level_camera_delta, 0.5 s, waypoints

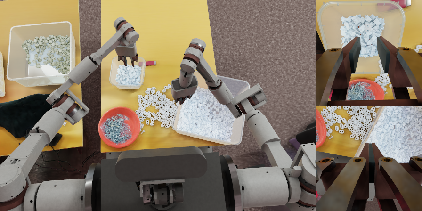R 80 1033 340, 0 100 0, 96 0 27, 0. L -145 1154 566, 0 100 0, 100 0 -7, 25. Camera 1302, -1 95 30, 100 1 0

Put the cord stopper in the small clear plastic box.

R499501498500499500501 L500498500500499500501
